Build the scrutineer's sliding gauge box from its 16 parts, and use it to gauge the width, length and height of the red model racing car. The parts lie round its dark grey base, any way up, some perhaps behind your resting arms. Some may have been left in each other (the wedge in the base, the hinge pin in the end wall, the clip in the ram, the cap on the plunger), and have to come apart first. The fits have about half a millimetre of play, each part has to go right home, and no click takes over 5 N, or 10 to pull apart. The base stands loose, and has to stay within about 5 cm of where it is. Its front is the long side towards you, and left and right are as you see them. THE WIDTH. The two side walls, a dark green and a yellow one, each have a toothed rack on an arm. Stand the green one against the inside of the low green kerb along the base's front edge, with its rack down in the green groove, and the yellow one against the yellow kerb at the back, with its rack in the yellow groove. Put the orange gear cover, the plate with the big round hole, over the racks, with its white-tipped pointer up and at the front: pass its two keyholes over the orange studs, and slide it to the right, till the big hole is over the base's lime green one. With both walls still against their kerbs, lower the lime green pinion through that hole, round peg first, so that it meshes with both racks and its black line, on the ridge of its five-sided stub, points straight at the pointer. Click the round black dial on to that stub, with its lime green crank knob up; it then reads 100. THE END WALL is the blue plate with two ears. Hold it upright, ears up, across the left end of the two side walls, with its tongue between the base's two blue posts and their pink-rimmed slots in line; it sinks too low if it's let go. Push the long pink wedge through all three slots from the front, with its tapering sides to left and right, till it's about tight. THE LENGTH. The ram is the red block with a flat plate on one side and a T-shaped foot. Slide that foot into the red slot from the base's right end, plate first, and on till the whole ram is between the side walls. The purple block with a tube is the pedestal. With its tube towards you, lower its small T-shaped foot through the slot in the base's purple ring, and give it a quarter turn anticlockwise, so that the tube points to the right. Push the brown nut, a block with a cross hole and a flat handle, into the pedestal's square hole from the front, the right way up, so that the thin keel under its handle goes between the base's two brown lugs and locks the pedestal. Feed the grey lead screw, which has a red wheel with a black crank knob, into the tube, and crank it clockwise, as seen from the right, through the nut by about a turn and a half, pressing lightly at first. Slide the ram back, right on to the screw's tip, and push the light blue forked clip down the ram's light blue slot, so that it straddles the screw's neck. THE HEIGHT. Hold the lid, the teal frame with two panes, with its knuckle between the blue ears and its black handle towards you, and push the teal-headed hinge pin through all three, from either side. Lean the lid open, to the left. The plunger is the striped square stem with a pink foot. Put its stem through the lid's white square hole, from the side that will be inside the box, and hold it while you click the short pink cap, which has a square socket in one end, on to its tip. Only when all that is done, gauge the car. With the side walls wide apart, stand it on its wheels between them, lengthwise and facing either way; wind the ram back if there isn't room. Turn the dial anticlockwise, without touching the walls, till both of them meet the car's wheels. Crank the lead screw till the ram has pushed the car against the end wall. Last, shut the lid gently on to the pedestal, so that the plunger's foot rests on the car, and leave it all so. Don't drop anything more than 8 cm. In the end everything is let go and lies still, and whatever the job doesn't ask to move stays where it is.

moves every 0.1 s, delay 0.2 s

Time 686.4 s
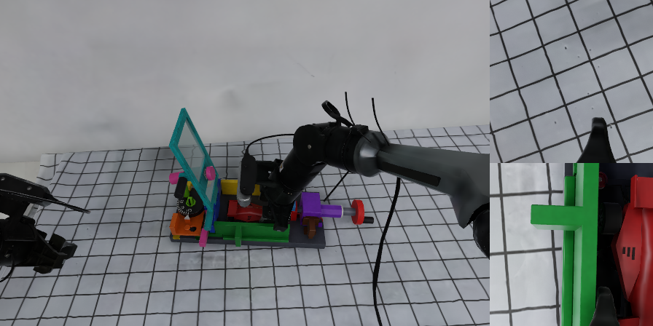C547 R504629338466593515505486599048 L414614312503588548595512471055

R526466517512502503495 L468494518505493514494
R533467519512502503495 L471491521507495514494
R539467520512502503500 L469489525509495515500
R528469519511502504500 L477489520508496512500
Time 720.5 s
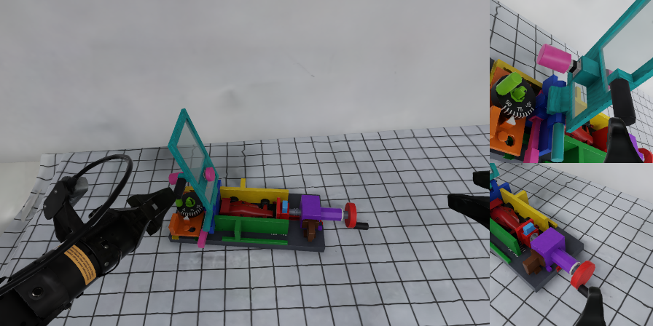C547 R574587316450552570581500558059 L464590317542532585568427494036

L500503500
L500503500
L500502499
hold
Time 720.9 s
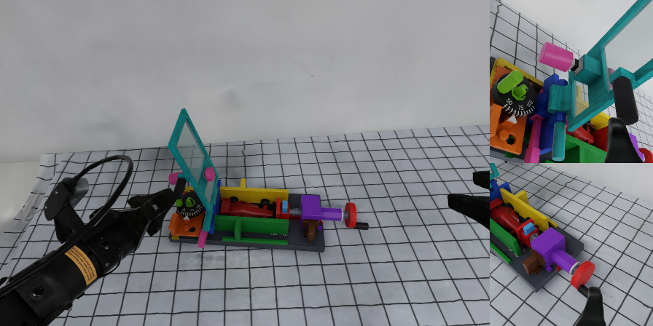C547 R574587316450552570581500558059 L465590317542532585568427494036

hold
hold
hold
hold
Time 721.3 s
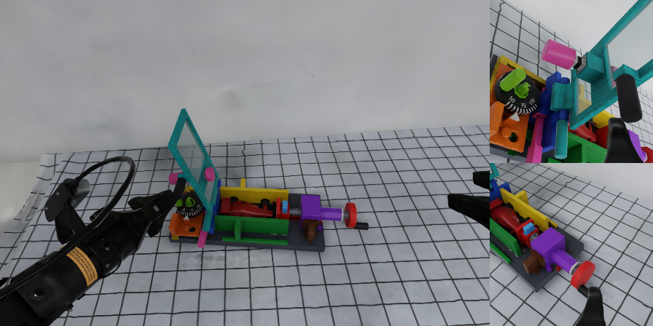C547 R574587316450552570581500558059 L464591317541533585568427495036

L502501503
L503503507
L506505512
L507503515
L508499516
L508497515503502499500
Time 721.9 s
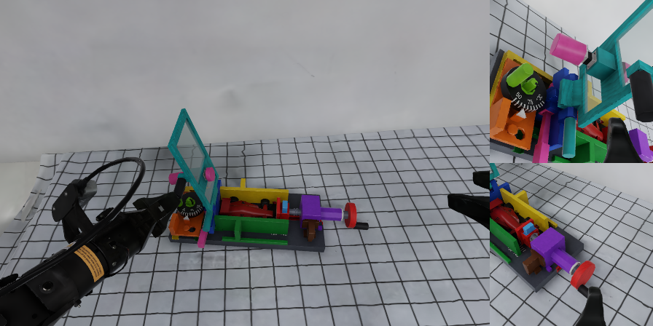C547 R574587316450552570581500558059 L465596319540537583569428499036

L508493513504502499500
L507495511503501499500
L505498511
L504499511
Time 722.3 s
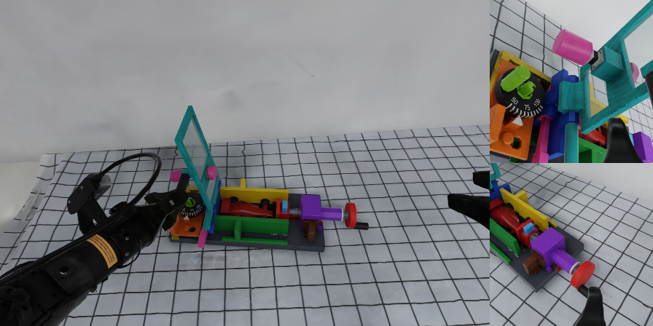C547 R573587316450552570581500558059 L468596323542535584569428495036

L502496510
L500498511
L498499512
L498499511
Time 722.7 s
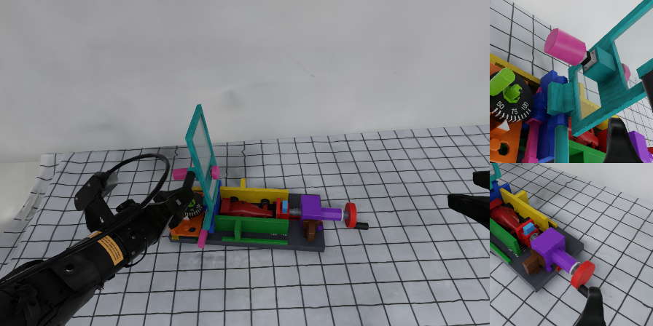C547 R573587316450552570581500558059 L470595323544534583569428492036

L496499510
L495499509499497499500
L495500509499497499500
L495500509499497499464
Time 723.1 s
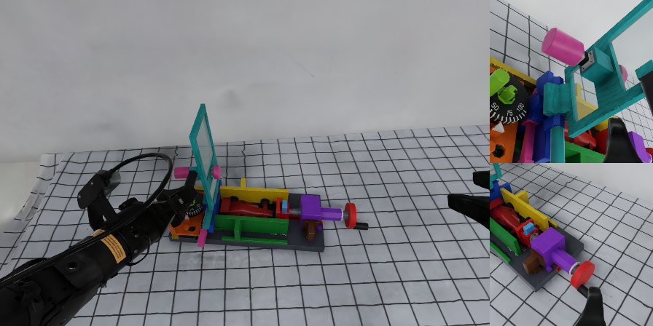C547 R573587316450552570581500558059 L471595323545533583569428491036

L495499509499497499464
L494502508498497500478
L495502505498498500486
L495501504499498501486
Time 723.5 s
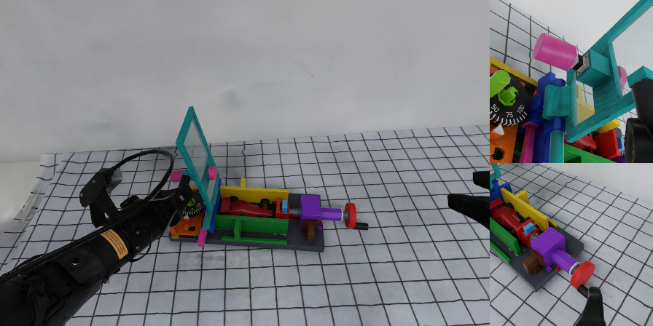C547 R573587316450552570581500558059 L471595325544533583568427493015

L495501504499498501486
L496502504
L496502504
L496502504
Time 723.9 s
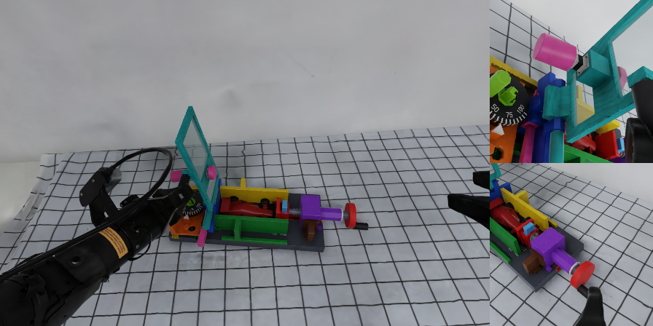C547 R573587316450552570581500558059 L470595325544534583568427494015

L496502503
L496502503
L496502503
L496502503
L496502503
L496502503
L497502503
L497501503
L497501502
L497501502
L497501502
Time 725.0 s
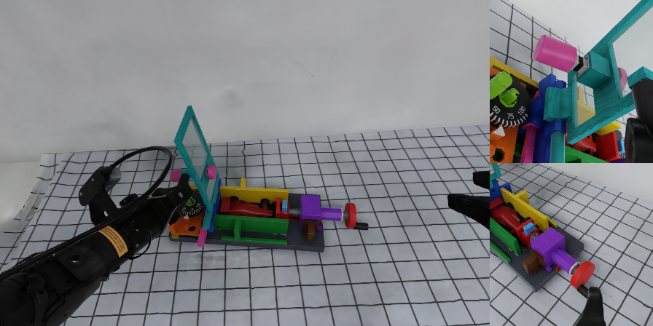C547 R573587316450552570581500558059 L470595325544534583568427494015

L497501502
L497501502
L497501502
L497501502
L497501502
L497501502
L497501502
L498501502
L498500502
L502499501
L507498501
L517498500
L524498499
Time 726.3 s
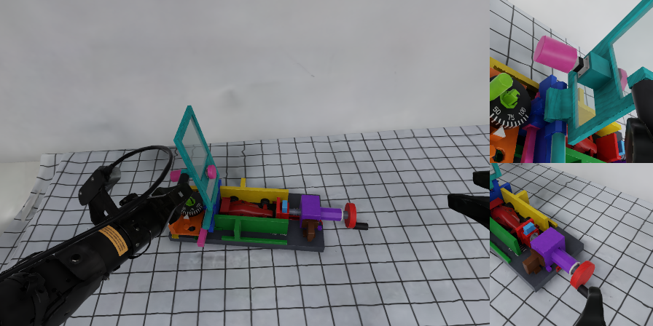C547 R573587316450552570581500558059 L471595325543534584568427494015

L532499498
L536502498
L537508498
L537513498
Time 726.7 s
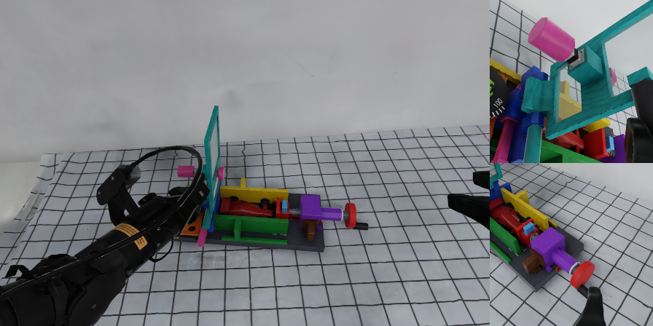C547 R573587316450552570581500558059 L480594324543534583568427494015

L535519498501498500490
L532524499
L526529500
L522530501502498499490
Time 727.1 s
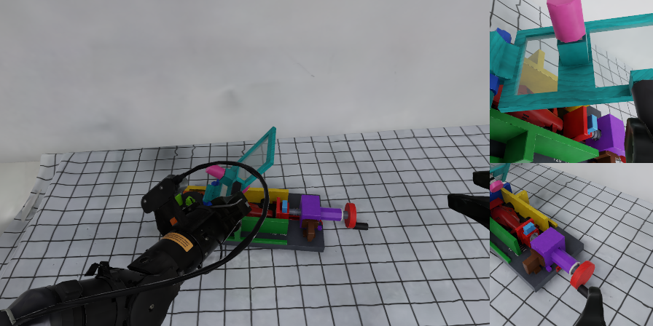C547 R573587316450552570581500558059 L497603322545536582569428494015

L511519502502497498490
L506516503502497497490
L504514504502497497490
L503510504503497497490
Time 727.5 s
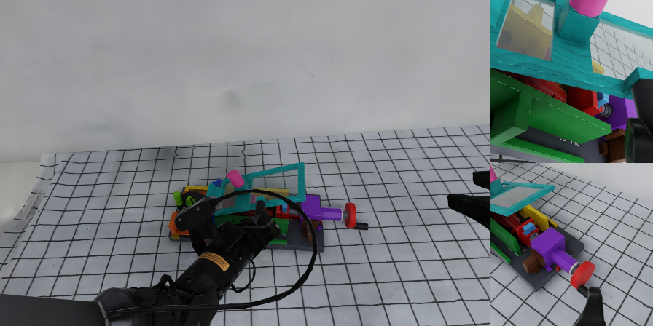C547 R573587316450552570581500558059 L502611321545537581571429494015

L502507504503497497490
L501504505503497496490
L500500505503497496490
L499498505503497495490
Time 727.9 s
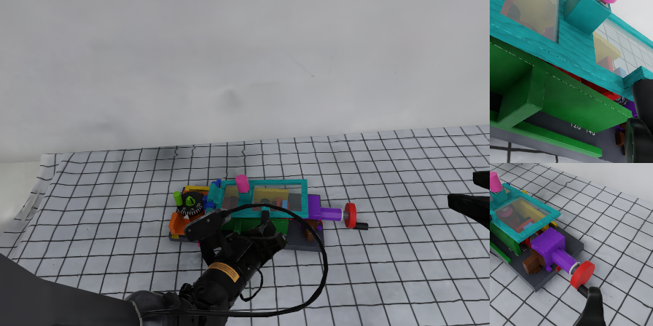C547 R573587316450552570581500558059 L504619321543539581572431495015

L499496505504498495490
L499494505504498495490
L499497504504498497490
L499499503503499498490
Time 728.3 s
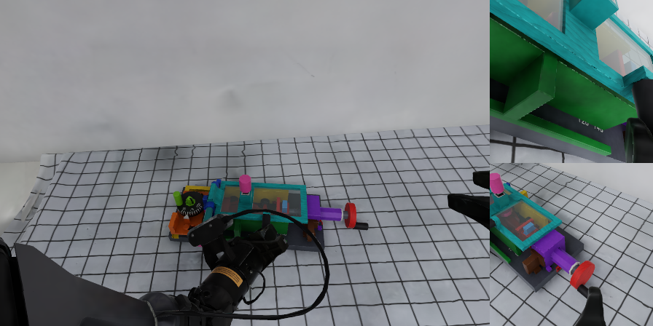C547 R573587316450552570581500558059 L505621321543537582570429495015

L498499503503499498490
L498500503502499498490
L498501503
L497501502
